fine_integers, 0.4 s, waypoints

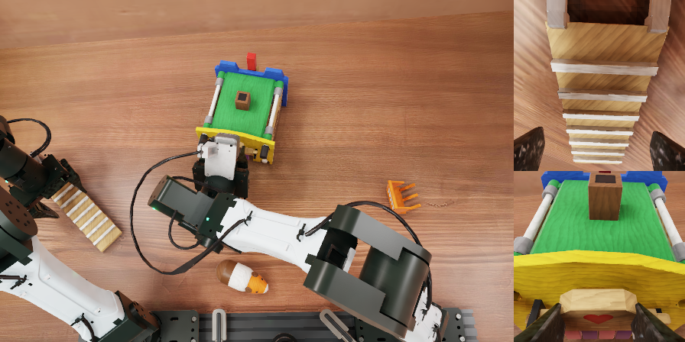R 334 82 101, 90 -18 -40, -19 -98 2, 43. L 252 427 48, -22 -23 -95, 72 -69 0, 72. Camera 50 10 786, 33 3 -94, -1 -100 -4
33361,8200,10137,25209,-2294,16473,4303,25223,42686,4782,27427,11657,-4517,7189

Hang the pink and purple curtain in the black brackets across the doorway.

33194,7858,9566,25526,-2247,16171,0,25247,42684,4798,27428,11653,-4516,7212
